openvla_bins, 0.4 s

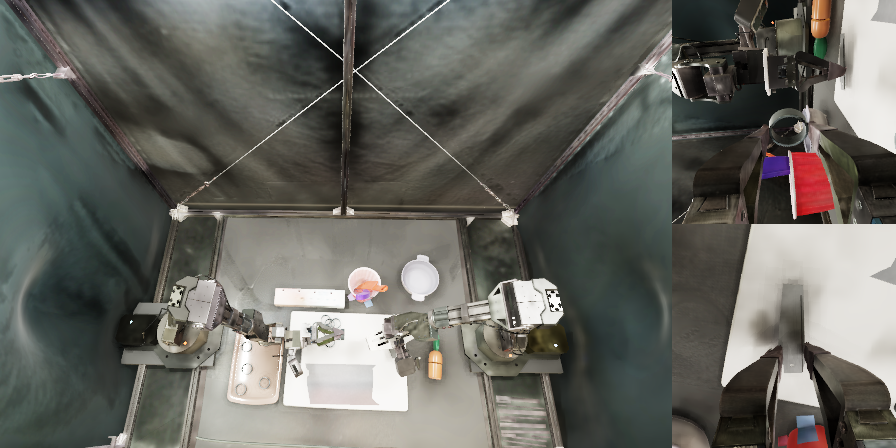R 160 351 1174, 1 45 89, -96 27 -12, 17. L 11 312 1097, 100 3 3, -4 44 90, 30. Camera 1234, 0 -45 -89

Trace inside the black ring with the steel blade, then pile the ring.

122 124 117 127 152 177 0 128 128 128 128 128 128 56
